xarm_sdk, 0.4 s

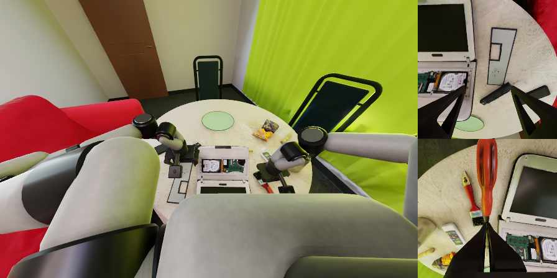R 290 -178 113, 1 -1 -100, -15 99 -1, 3. L 344 173 156, 0 -2 -100, 2 100 -2, 89. Base. Camera 61 61 602, 70 1 -71, 0 -100 -1
right.set_servo_cartesian([290.4, -178.3, 113.1, -179.4, 0.4, -171.2])
right.set_gripper_position(26)
left.set_servo_cartesian([344.1, 172.9, 156.2, -178.9, 0.3, 178.8])
left.set_gripper_position(842)
base.move(0.0, 0.0, 0.0)

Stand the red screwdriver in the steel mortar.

right.set_servo_cartesian([295.8, -197.2, 117.6, -178.8, 2.9, -172.4])
right.set_gripper_position(0)
base.move(-0.1, 0.0, 0.0)
